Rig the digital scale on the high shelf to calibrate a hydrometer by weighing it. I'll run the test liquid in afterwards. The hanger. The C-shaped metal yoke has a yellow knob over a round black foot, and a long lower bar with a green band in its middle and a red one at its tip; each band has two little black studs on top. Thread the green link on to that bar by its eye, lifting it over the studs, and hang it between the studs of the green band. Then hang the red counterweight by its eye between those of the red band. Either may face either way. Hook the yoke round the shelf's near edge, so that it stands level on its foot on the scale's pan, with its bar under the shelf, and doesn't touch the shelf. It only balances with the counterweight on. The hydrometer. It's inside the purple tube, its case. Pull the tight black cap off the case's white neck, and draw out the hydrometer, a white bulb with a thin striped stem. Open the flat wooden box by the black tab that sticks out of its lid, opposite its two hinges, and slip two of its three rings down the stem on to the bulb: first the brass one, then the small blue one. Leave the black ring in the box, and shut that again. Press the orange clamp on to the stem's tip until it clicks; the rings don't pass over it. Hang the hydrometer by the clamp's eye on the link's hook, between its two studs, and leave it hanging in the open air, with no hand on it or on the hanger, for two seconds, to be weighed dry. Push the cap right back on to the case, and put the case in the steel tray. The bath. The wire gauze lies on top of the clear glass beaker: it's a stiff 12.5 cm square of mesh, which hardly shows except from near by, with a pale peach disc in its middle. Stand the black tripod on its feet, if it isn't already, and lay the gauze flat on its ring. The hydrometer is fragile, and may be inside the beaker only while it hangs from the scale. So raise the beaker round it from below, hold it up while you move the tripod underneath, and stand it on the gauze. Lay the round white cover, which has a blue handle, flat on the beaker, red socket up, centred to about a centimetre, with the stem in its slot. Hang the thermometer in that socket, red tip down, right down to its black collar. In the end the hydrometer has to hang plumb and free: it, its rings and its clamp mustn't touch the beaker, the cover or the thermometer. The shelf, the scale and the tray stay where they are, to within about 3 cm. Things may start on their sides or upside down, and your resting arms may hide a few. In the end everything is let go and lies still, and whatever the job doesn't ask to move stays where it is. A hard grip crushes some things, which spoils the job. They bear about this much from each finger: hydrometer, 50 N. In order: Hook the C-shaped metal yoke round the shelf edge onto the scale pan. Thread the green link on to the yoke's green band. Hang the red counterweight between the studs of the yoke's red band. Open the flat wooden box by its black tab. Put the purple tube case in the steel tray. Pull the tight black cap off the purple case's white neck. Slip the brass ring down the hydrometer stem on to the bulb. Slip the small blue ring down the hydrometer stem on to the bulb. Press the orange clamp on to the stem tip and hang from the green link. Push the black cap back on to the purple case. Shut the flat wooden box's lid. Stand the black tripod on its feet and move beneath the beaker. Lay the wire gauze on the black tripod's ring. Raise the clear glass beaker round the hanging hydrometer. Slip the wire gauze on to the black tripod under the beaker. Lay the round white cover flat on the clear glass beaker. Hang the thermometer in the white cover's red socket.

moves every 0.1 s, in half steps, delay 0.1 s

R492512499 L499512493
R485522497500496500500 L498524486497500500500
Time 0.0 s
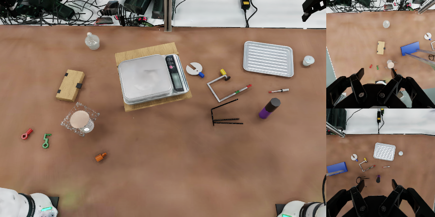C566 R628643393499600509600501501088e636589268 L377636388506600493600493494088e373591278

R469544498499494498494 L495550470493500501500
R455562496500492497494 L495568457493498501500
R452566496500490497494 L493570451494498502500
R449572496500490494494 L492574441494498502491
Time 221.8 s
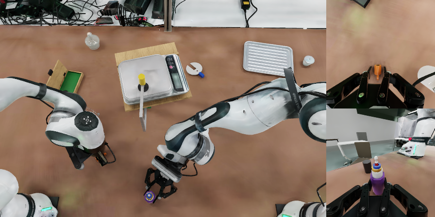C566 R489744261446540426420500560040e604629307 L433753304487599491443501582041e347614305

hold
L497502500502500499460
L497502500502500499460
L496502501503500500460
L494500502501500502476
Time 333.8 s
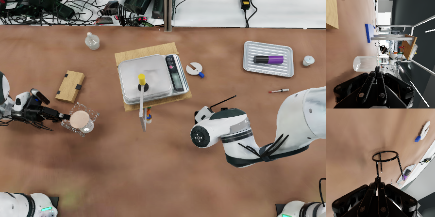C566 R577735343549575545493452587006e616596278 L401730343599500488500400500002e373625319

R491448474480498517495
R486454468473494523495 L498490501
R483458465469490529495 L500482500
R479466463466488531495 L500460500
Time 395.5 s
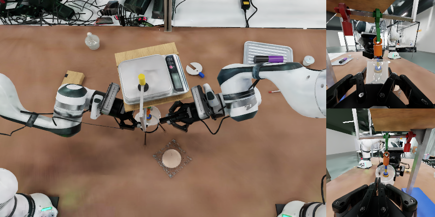C566 R500703327405522479479498598005e622599286 L492706333596511475475500403068e333643316

R508488501
R507488502
R505490503
R505490503 L500502503
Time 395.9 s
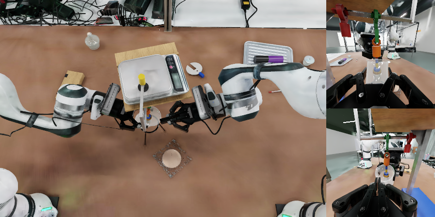C566 R501702327405522479478498598005e622599285 L492705332596511475474500403068e333643316

R505490503 L498502504
R505490503 L498502504
R505490503 L498502504
R504490502 L498502504
R504492502 L498502504
R504494502 L498502504
R504496502 L498502504
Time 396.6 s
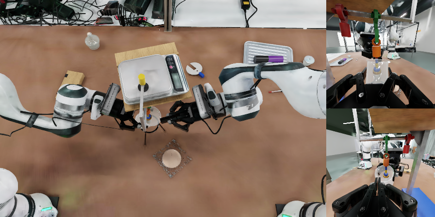C566 R501701327404521479479499598005e622599285 L492705332596511475474500403068e333643316

R504498499 L498502504
R504498499 L498502504
R504498499 L498502504
R504498499 L498502504
R504498499 L498502504
R503498500 L498502504
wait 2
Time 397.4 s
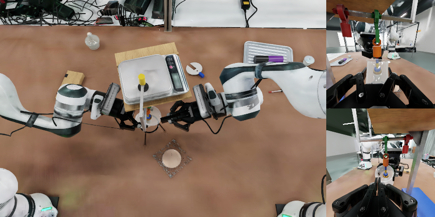C566 R501701327404521479479500598005e623599285 L492705332596511475475500403068e333643316

hold
hold
hold
hold
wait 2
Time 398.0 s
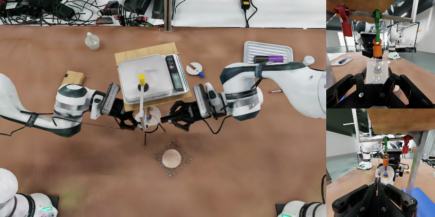C566 R501701327404520479479500598005e623598285 L492705333596511475475500403068e333643316

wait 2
R515502503
R531502505
R543500508
R551498507
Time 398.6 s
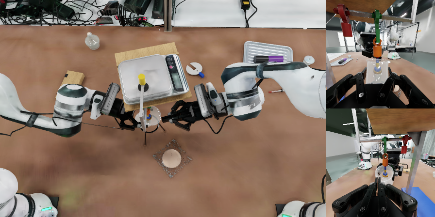C566 R502701328404520480480500598005e623598285 L492705332596511475475500403068e333643316

R539498503489500496495
R526500499475502492514
R513500497441508487508
R505500496413514482511
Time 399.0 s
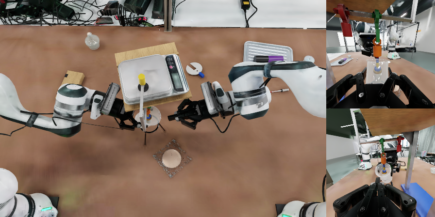C566 R508700329404520481482510598009e625597283 L492705332596511475475500403068e333643316

R503500497387520475504
R503502497373524471507
R503500500365526471513
R501500502359528470507
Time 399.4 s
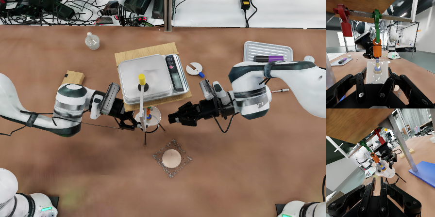C566 R508701329404521480498563578020e625597283 L492705332596511475475500403068e333643316

R500498500356528470514
R498500501356528470508
R498500501359528470515
R497500503360528472508
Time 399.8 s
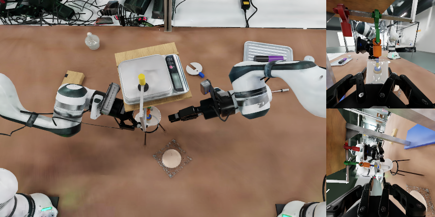C566 R509700329404521480519597514035e626597283 L492705332596511475474500403068e333643316

R496500501369526473514
R496502501377524476507
R496502501388522480511
R497504503397520480506
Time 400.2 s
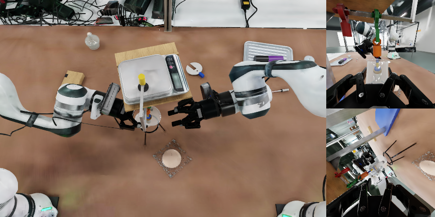C566 R509700329404522480529579446049e626597283 L492705332596511475474500403068e333643316

R497504503412516483508
R496506501426514487500
R497506500443508491505
R497506500456506495500
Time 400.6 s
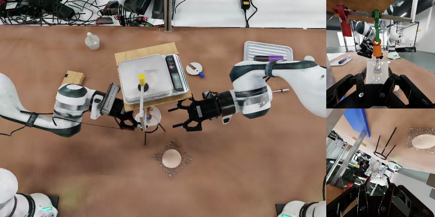C566 R509700329404522480528547416058e626597283 L492705332596511475474500403068e333643316

R496506501471504496500e495508512
R496508501479502497500e493508514
R496508501486500499500
R494508502490498501500
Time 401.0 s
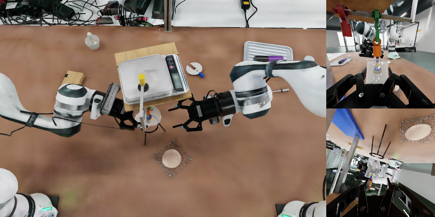C566 R509700328404522480526530408060e626597283 L492705332596511475474500403068e333643316

R494508502
R494508502
R494514502497500503500
R494518502495504507500
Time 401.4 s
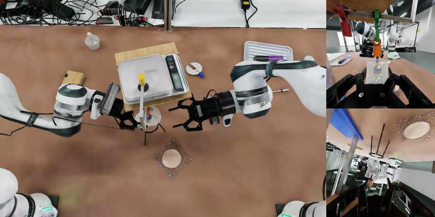C566 R509699329404521480525526407060e626597283 L492705332596511475474500403068e333643316

R493528504490514513511
R490536506487524519511
R487550509485532526518
R487560509483536530508
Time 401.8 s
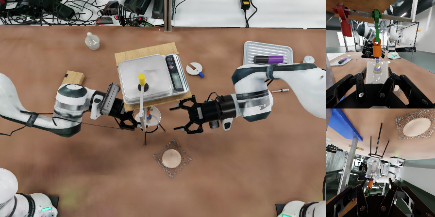C566 R509701328402517485518522404071e626598284 L492705332596511475474500403068e333643316

R479564510482538531513
R474566512482540531505
R466564516482540528508
R460564515484538527500
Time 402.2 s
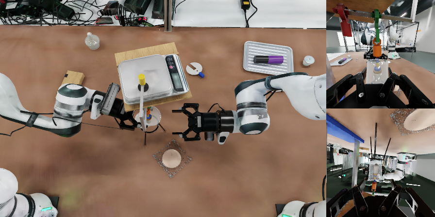C566 R509706328400504500501514401084e627602291 L492705332596511475474500403068e333643316

R452554515487532522500
R445546513490526516500
R438534516495518510500
R434524522500510506500
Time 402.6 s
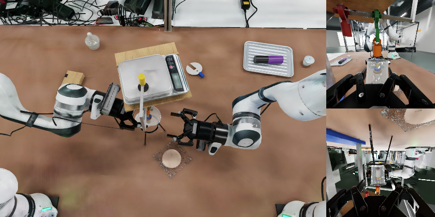C566 R505712329402493517483503402087e626612302 L492705332596511475474500403068e333643316

R439518523503506503500
R444518521503506500500
R450524519503506497500
R455528515502506496500
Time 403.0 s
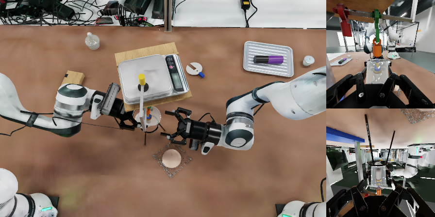C566 R499711330402490519481502402087e624615305 L492705332596511475474500403068e333643316

R458530512502504496500
R461532512502504496500
R464532513502506496500
R464532513500506497500
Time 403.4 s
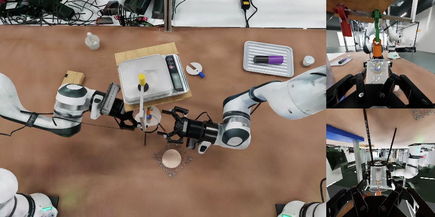C566 R496710331402489518481503402087e622615305 L492705332596511475474500403068e333643316

R467534510500506497500
R469534510502504496500
R474534509500506494500
R477534509500506494500
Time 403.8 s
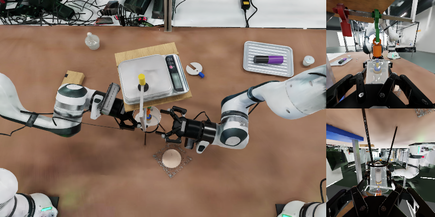C566 R494710331402489519481503402087e622616305 L492705332596511475474500403068e333643316

R478534508502506496500
R478532508502504496500
R478532508502504496500
R478532508502504496500
R478534508502504496500
R478534508502504496500
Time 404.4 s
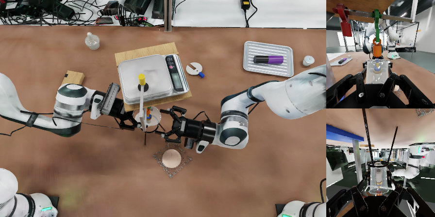C566 R494710332402490519481503402087e622616305 L492705332596511475474500403068e333643316

R480530507
R484528506
R487526506
R487524506
